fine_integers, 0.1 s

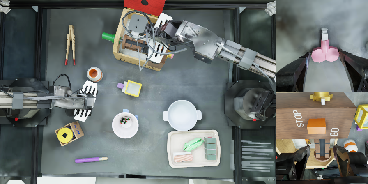R 208 -30 180, 13 41 -90, -96 29 0, 46. L 9 202 17, 3 13 -99, 96 -29 -1, 53. Camera -8 -1 910, 6 0 -100, 1 -100 0
20843,-3048,18005,-16429,22200,3640,4636,893,20176,1689,-24535,-18139,-1543,5287

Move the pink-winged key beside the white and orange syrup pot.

20839,-3027,18024,-16441,22184,3656,4698,889,20181,1652,-24554,-18102,-1547,4253
